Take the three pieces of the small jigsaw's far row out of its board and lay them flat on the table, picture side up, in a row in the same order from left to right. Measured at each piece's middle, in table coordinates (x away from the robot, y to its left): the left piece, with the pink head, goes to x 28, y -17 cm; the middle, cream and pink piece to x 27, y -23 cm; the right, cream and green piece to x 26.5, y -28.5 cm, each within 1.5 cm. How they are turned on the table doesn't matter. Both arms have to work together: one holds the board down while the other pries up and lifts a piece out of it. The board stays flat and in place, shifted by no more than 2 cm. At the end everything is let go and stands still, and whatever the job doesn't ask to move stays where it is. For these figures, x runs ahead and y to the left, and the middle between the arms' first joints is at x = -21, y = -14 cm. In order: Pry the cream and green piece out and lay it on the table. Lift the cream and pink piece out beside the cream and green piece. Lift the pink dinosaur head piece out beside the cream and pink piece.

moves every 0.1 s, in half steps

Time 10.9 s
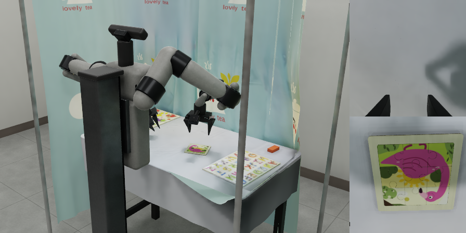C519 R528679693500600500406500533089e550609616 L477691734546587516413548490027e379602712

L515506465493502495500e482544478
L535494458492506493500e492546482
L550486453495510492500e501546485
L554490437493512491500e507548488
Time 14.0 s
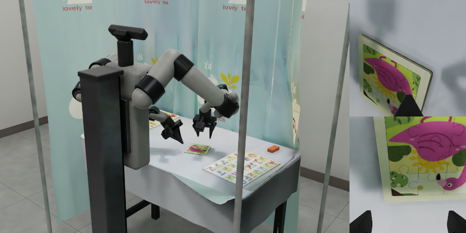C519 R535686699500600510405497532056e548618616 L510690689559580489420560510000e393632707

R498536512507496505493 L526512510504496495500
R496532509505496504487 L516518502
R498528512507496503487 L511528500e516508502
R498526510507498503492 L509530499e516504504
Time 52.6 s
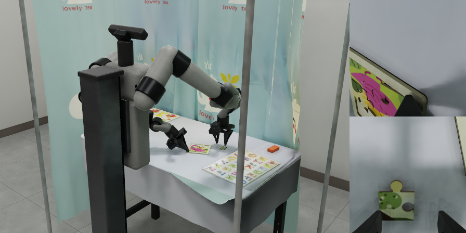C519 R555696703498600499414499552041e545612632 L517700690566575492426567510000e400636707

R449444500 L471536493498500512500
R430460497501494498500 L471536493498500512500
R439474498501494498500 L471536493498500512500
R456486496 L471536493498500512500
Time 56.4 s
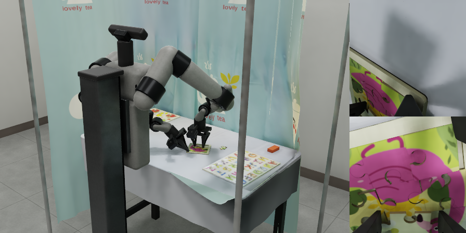C519 R529700702500600499411500545041e545614629 L517700690566575492426567510000e400636707

L471536493498500512500
L471536493498500512500
L471536493498500512500
L471536493498500512500
L471536493500500513500
L471536493498500512500
L471536493498500512500
L471536493498500512500
R500502500500500500495 L471536493498502512500
R501502498500500500495 L471536493498502512500
R501502498500500500492 L471536493498500512500
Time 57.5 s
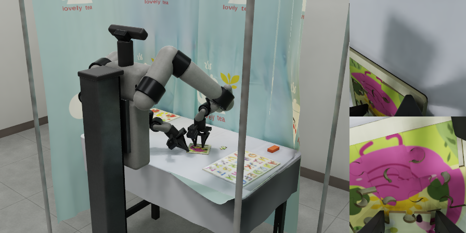C519 R529701703500600499411500545036e545614629 L517700690566575492426567510000e400636707

R501502498500502500492 L471536493498500512500
R501502498500502500492 L470536495498500512500
R499500497500500500492 L470536495498500512500
R499500497499500502492 L471536493498500512500
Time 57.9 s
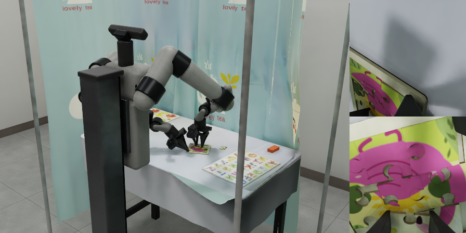C519 R529701703500600500411500546027e545614629 L517700690566575492426567510000e400636707

R499500497499500502492 L471536493498500512500
R497500497499500502495 L471536493498500512500
R499500497500500500495 L471536493498500512500
R499500497500498500506 L471536493498500512500
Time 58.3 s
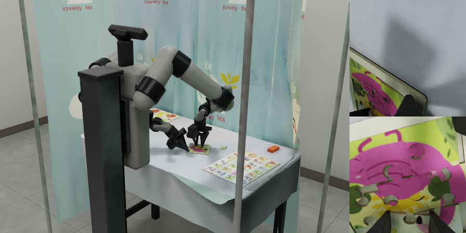C519 R529701703500600500411500546027e545614629 L517700690566575492426567510000e400636707

L471536493498500512500
L471536493498500512500
L471536493498500512500
L471536493498500512500
L471536493498500512500
L471536493498500512500
L471536493498500512500
R503498499 L471536493498500512500
R504496500 L471536493498502512500
R503490499 L471536493498502512500
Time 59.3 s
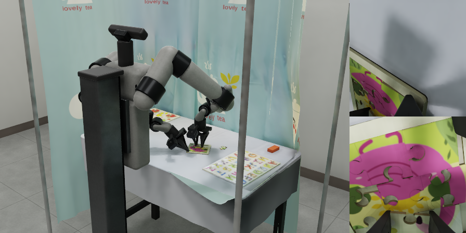C519 R529700703499600500411500545027e545614629 L517700690566575492426567510000e400636707

R502484501 L470536495500500513500
R509474504 L471536493498500512500
R510464508 L471536493498500512500
R530454518501502496500 L471536493498500512500
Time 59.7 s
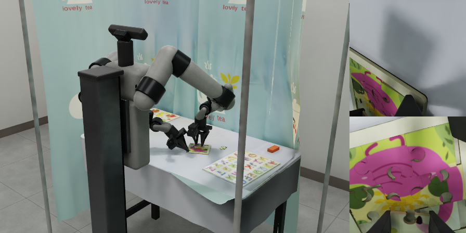C519 R529698702497600499411498545027e546612628 L517700690566575492426567510000e400636707

R542454524 L471536493498500512500
R555466529501506496500 L471536493498500512500
R559474535501508496500 L471536493498500512500
R548488537 L471536493498500512500
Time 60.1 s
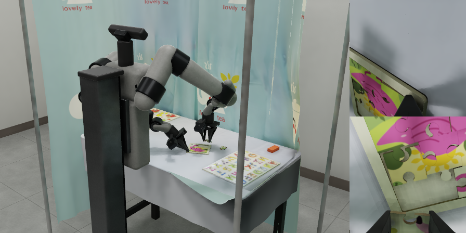C519 R540694705499600498413500549027e546610631 L517700690566575492426567510000e400636707

R542496537503502499500 L471536493498500512500
R527498530 L471536493498500512500
R517502523 L471536493498500512500
R512510519 L471536493498502512500
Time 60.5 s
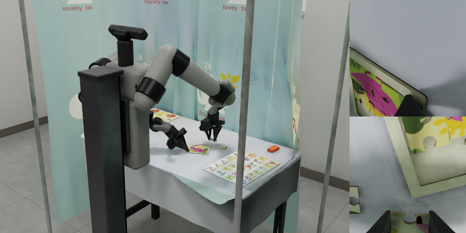C519 R545695708499600498413500550027e544611636 L517700690566575492426567510000e400636707

R513514518503502499500 L471536493498502512500
R506508513 L470536495498500512500
R501504513 L470536495500500513500
R503504514 L471536493498500512500
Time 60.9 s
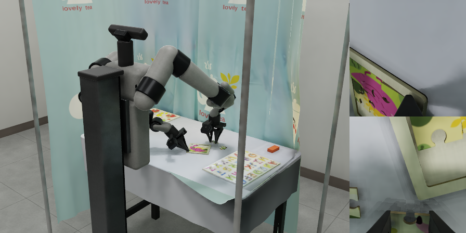C519 R547698709499600498414500550027e543613638 L517700690566575492426567510000e400636707

R504506512 L471536493498500512500
R501506509 L471536493498500512500
R498506510 L471536493498500512500
R500502511 L471536493498500512500
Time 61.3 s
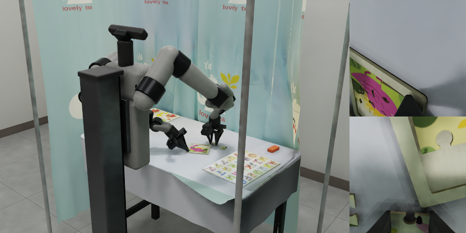C519 R547701710500600498414500550027e542615638 L517700690566575492426567510000e400636707

R500500511 L471536493498500512500
R500496511 L471536493498502512500
R501494509 L471536493498502512500
R499494508 L470536495500500513500
R499496508 L470536495498500512500
R501494509 L471536493498500512500
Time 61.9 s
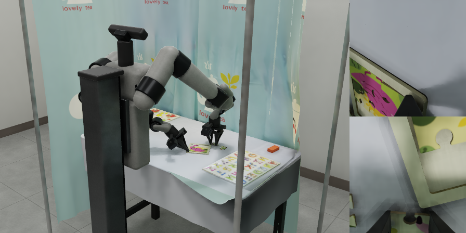C519 R547701710499600499414500550027e541615639 L517700690566575492426567510000e400636707

R502496507 L471536493498500512500
R502496505 L470536495498500512500
R501496503 L471536493498500512500
L470536495500500513500
L470536495500500513500
L471536493498500512500
R500500500 L471536493498500512500
R500504500 L471536493498502512500
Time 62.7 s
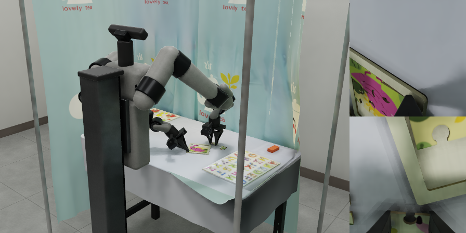C519 R547701711500600499414500550027e541615639 L517700690566575492426567510000e400636707

R502504501500500500515 L471536493498502512500
R501502503500500500515 L470536495498500512500
R498502499499500502511 L470536495500500513500
L470536495500500513500
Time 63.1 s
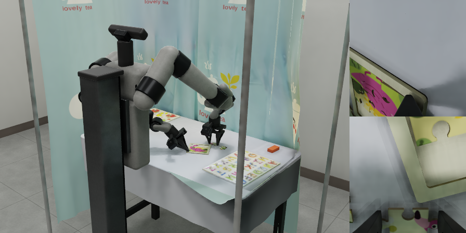C519 R548701711500600499414500550041e541615640 L517700690566575492426567510000e400636707

R499496497 L471536493498500512500
R498492499 L471536493498500512500
R501486498 L471536493498500512500
R501482498 L471536493498502512500
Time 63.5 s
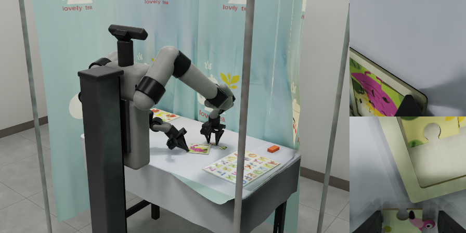C519 R547700711498600499414498551041e541615639 L517700690566575492426567510000e400636707

R500470496499498497500 L471536493498502512500
R491464495499494497500 L470536495500500513500
R477464493496488499500 L470536495498500512500
R466466494494484500500 L471536493498500512500
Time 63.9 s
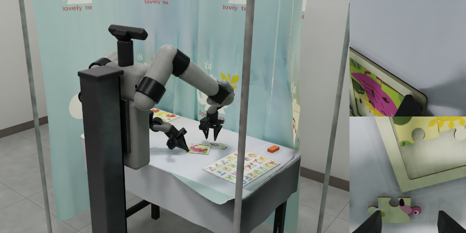C519 R543694711498600498411499546041e542611638 L517700690566575492426567510000e400636707

R450478492493478502500 L471536493498500512500
R445486492493476502500 L470536495498500512500
R441498493493476502500 L471536493498500512500
R445502494493478502500 L470536495500500513500
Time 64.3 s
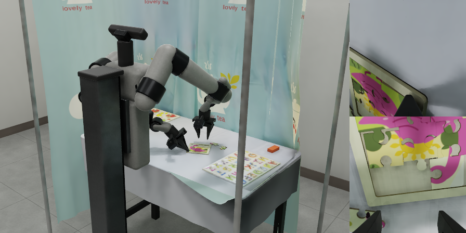C519 R533692709497600493406500533041e541610640 L517700690566575492426567510000e400636707

R463502497496484500500 L471536493498500512500
R474506496497488501500 L471536493498500512500
R478512496496488500500 L471536493498500512500
R476516495496488500500 L471536493498500512500
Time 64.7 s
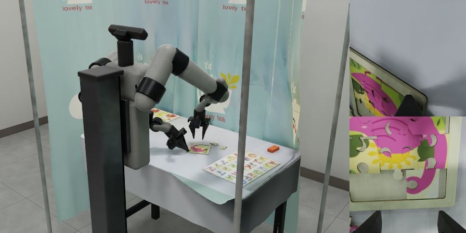C519 R528693709497600491403499525041e540610642 L517700690566575492426567510000e400636707

R480514497497492501500 L471536493498502512500
R492516493 L471536493498502512500
R496518494e496498505 L471536493498500512500
R493518495e495496507 L471536493498500512500
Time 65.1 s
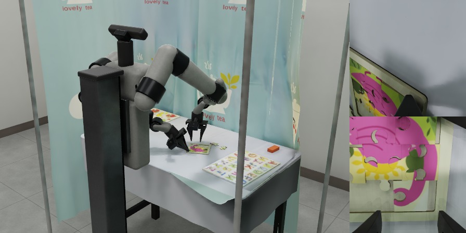C519 R525695708496599489402498522041e539612643 L517700690566575492426567510000e400636707

R496516499 L470536495498500512500
R504508506 L470536495500500513500
R502508505 L470536495500500513500
R500508504 L471536493498500512500
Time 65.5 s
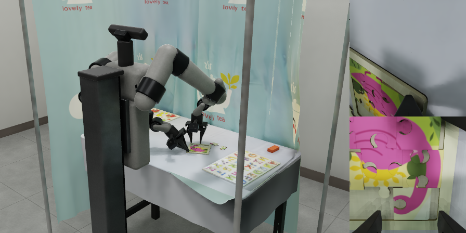C519 R525698707497599489402500521041e538612644 L517700690566575492426567510000e400636707

R497508501 L471536493498500512500
R500506500 L471536493498502512500
L471536493498500512500
L471536493498500512500
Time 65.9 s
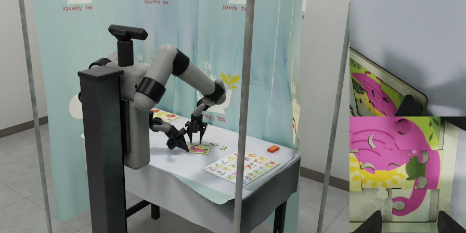C519 R525698708497599489402499521041e538612644 L517700690566575492426567510000e400636707

L470536495500500513500
L471536493498500512500
L471536493498500512500
L471536493498502512500
L471536493498502512500
L470536495500500513500
R502500501 L470536495498500512500
R506500500500498500500 L471536493498500512500
R504502500 L471536493498500512500
R499504497 L471536493498500512500
R495506496 L471536493500500513500
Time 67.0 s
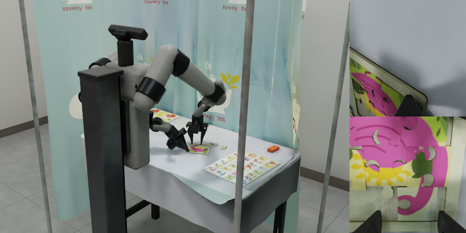C519 R526699708497599490402500522041e538613644 L517700690566575492426567510000e400636707

R497506497e497492507 L471536493498500512500
R497506497e497488507 L471536493498500512500
R501504498 L471536493498500512500
R502502501 L471536493498502512500
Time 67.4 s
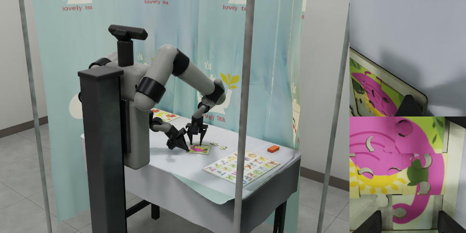C519 R525701707495599489402498522041e537612645 L517700690566575492426567510000e400636707

R502504501 L471536493498502512500
R502506501 L471536493498500512500
R502506501 L471536493500500513500
R502506501 L470536495500500513500
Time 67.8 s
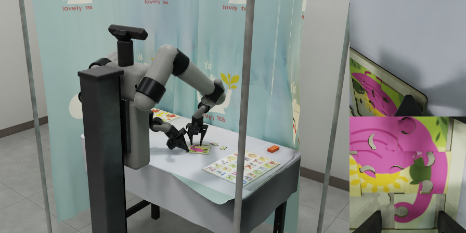C519 R526701708496599489402499521041e537613645 L517700690566575492426567510000e400636707

R501506498 L471536493498500512500
R501506498 L471536493498500512500
R501506498 L471536493498500512500
R501506498 L471536493498502512500
R501506498 L471536493498502512500
R503506499 L470536495500500513500
R501506498e499494504 L471536493498500512500
R501506498499500497495 L471536493498500512500
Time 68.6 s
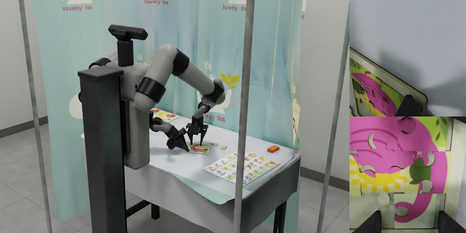C519 R526701708496599489402498521041e537612646 L517700690566575492426567510000e400636707

R502504501500500496495 L471536493498500512500
R502504501501500498492e501508498 L471536493498500512500
R497504501501500498494e499510497 L471536493498500512500
R496506499 L471536493498500512500
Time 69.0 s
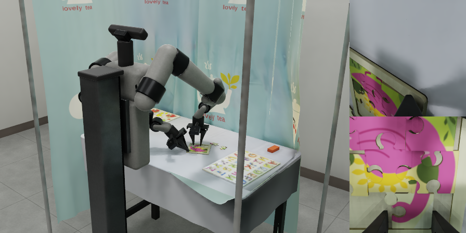C519 R527701708497599489402499521032e537612646 L517700690566575492426567510000e400636707

R494506498 L471536493498500512500
R494506498 L471536493498500512500
R494506498 L471536493498500512500
R494506498 L471536493498500512500
R494508498 L471536493498500512500
R494508498 L471536493498500512500
R493510497 L471536493498502512500
R492508499 L471536493498502512500
R493508497 L471536493498500512500
R492508499 L471536493498500512500
R494508500 L470536495498500512500
R494508498 L470536495500500513500
R492508499 L471536493498500512500
R492508499 L471536493498500512500
R492508499 L471536493498500512500
R492508499500500500495 L471536493498500512500
R492508499499500502495 L471536493498502512500
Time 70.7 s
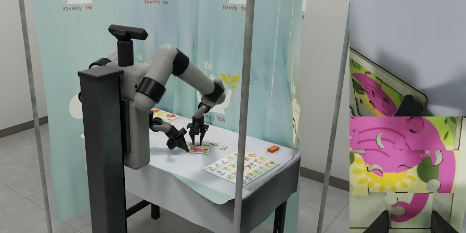C519 R527701708498599489402500521029e537612645 L517700690566575492426567510000e400636707

R492508499500500500492 L471536493498500512500
R491508496500500500492 L471536493498500512500
R492508499500500500495 L471536493498500512500
R494508500499500502495 L471536493498500512500
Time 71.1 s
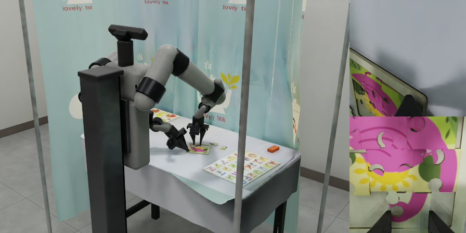C519 R527701708498599490402500521027e537612645 L517700690566575492426567510000e400636707

R492506499499500502506 L471536493498500512500
R491508496 L471536493498500512500
R491508496 L471536493498500512500
R492506499 L471536493498500512500
R492506499 L471536493498500512500
R492506499 L471536493498500512500
R492508499 L471536493498500512500
R492508499 L471536493498500512500
R497502497 L471536493498502512500
R503496499 L471536493498502512500
R503490499 L471536493498500512500
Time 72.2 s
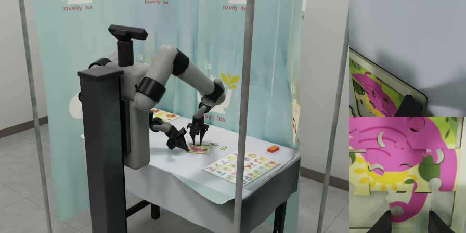C519 R527701708497599489402499521027e537612646 L517700690566575492426567510000e400636707

R503486499 L471536493498500512500
R504476501498500499500 L471536493498500512500
R506464507498502499500 L471536493498500512500
R521460519499510497500e495458519 L471536493498500512500
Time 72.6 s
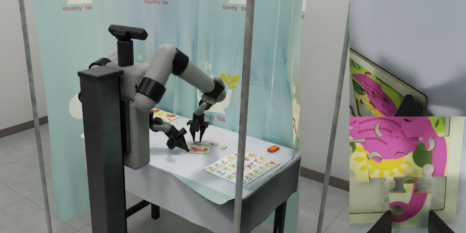C519 R528697709496599489403498524027e537610647 L517700690566575492426567510000e400636707

R529464530499514497500e487462529 L471536493498500512500
R532472546501520498500 L471536493498500512500
R523478553502520501500 L471536493498500512500
R522494549500516500500 L471536493498500512500
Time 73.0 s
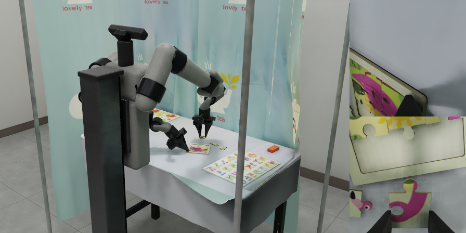C519 R536693718496599490408500539027e532606654 L517700690566575492426567510000e400636707

R518504543500514500500 L471536493498500512500
R499510525497508503500 L471536493498500512500
R488520515496504505500 L471536493498502512500
R491522514499504504500 L471536493498502512500
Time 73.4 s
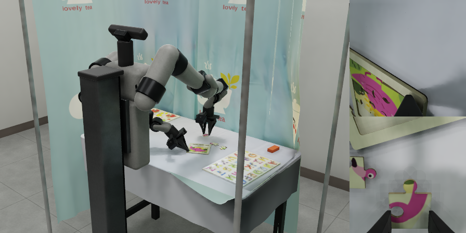C519 R540694724495599491412499547027e525609662 L517700690566575492426567510000e400636707

R495526509 L471536493498500512500
R493516506497498501500 L471536493500500513500
R490510509 L471536493498500512500
R490508509 L471536493498500512500
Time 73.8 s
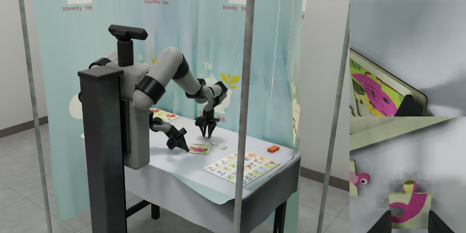C519 R539698725495599491412500548027e522615663 L517700690566575492426567510000e400636707

R492510504502498501500 L471536493498500512500
R500506500 L471536493498502512500
L471536493498502512500
R504496501 L471536493498500512500
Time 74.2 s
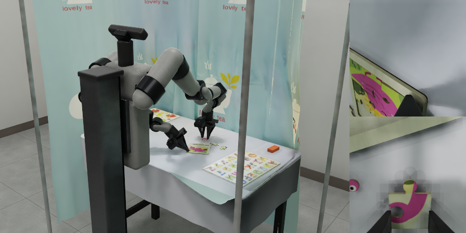C519 R538699725493599491412498548027e522617663 L517700690566575492426567510000e400636707

R506496502 L471536493498500512500
R506498502 L471536493498500512500
R506498502 L471536493498500512500
L471536493500500513500
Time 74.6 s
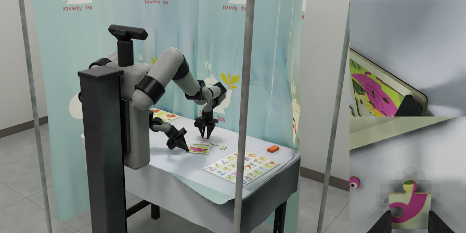C519 R538699725494599492412499548027e522617663 L517700690566575492426567510000e400636707

L471536493498500512500
L471536493498500512500
L471536493498500512500
L471536493498500512500
R499504502503500497500 L471536493498502512500
R499508502508500495500 L471536493498502512500
